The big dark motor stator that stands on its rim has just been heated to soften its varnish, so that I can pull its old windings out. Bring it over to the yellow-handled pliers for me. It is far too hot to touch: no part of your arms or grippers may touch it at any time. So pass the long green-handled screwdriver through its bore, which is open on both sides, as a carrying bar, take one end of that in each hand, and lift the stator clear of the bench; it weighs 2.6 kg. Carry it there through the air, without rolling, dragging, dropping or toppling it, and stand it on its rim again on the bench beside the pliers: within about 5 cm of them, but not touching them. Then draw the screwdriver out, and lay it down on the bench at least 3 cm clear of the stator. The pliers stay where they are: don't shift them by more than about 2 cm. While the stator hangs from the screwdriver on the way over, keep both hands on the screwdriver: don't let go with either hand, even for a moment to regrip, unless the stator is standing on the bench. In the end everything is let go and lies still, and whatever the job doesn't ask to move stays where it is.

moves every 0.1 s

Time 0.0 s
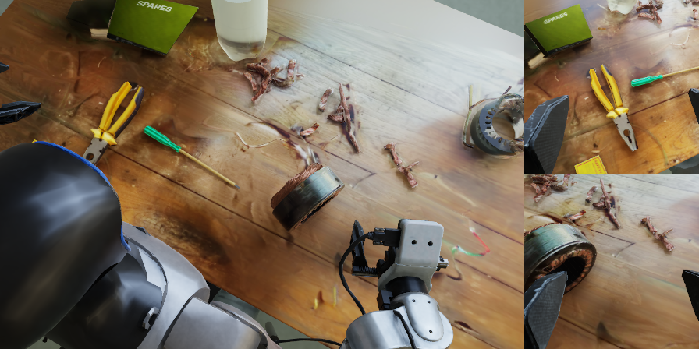C574 R547650273505559581599504490083e523646215 L417634321561561550566495425082e380624264

R498502499500498498460 L501511503500502500462
R497503498501495496460 L502522506500503501462
R495504498501493494467 L504530509501511503476
R494503498502492493486 L506534510501518505494
R494503497502493493495 L507535509501522506500
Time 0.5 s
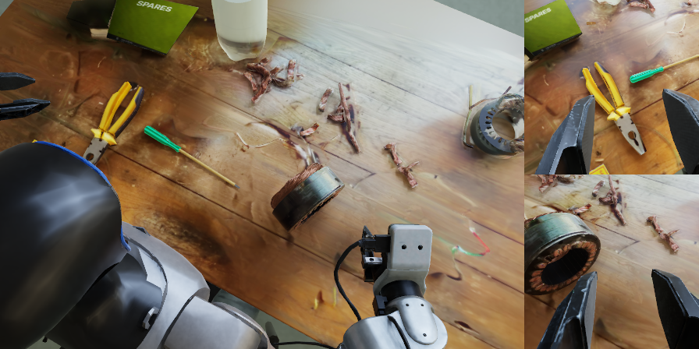C574 R545652272502558581600500498038e520647212 L419644323567562541555496417045e380627264

R494503496502492493500e489499486 L508536508501523507500
R494503496502492493500e490497485 L511534507502524506500
R492502498503491494500 L513534506502524506500
R494501499503492493500 L516533504501524506500
R494503498502493494500 L518532503501524506500
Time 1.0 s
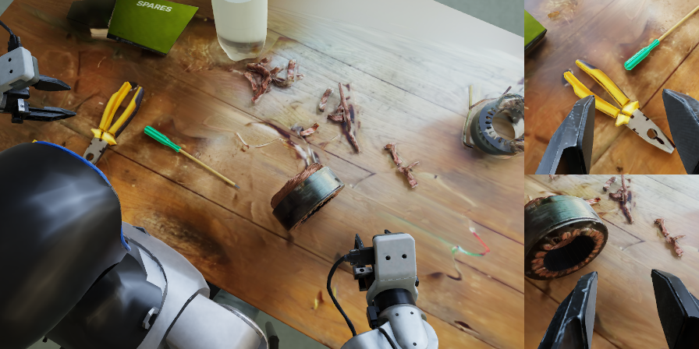C574 R543655270498557582599490509037e515647207 L424658327572567518524500403045e381627273

R493504497502493494500 L520530502501523506500
R493505497502492494500 L521530501501523506500
R493505497501492493500e491497489 L524528499501523506500
R493506497501492493500e492495489 L525526498500523506500
R491505497502492494500 L526524495500523506500
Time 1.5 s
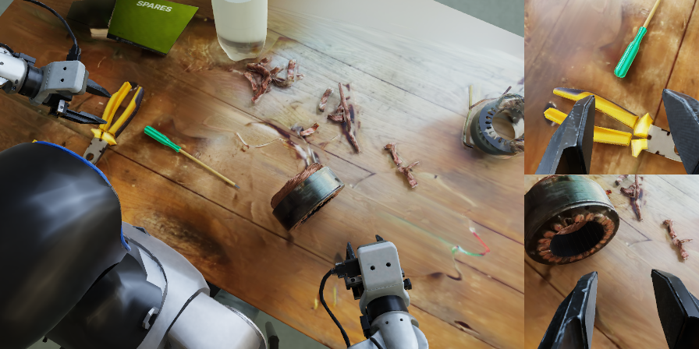C574 R540658268495556582597482519037e511647204 L435669328569573495488504401045e385628287

R492503499503492495500 L524523494499522506500
R494502499502494497500 L515517493499516505500
R495502499501495497500 L512515493498513505500
R495503498501496497500 L513510494500512504500
R495503498501496497500e496494492 L516506497501512503500
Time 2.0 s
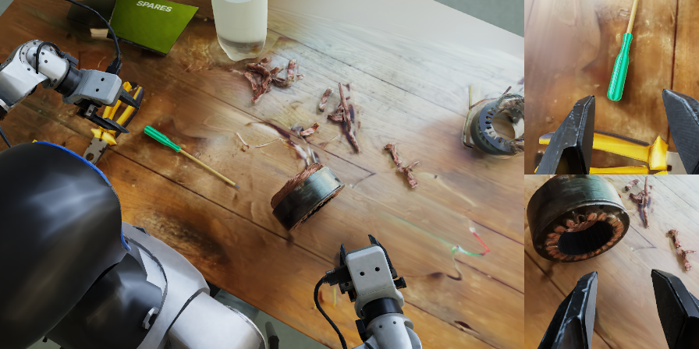C574 R538659268491555583594476525037e509648203 L444676326561576478465501406045e392633296

R496503498500497497500e498493492 L511505498501510503500
R497500500501497498500 L508502500501507502500
R497499501502497499500 L507500500501507502500e506497509
R497500499501497499500 L507499500502508502500e506495509
R496500499501497499500 L508499499501508501500
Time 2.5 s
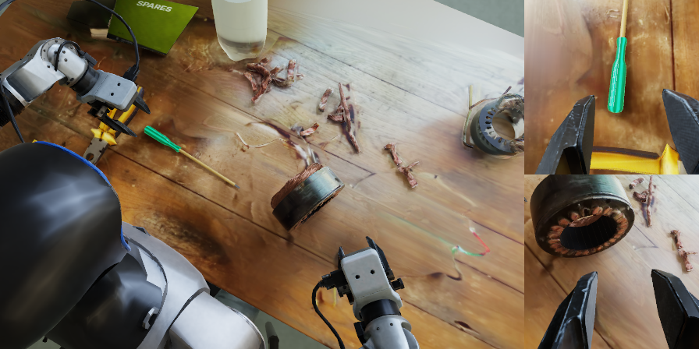C574 R537660267490555583592473529037e508646201 L447678325555578471455499411045e395634300

R495501499501497498500 L508499500501508501500
R496501499501497498500 L508498501502509501500
R497502498500497498500e499495495 L507498501502508501500
R498501498e500494495 L505497501502505500500
L503496502502502500500e501494504
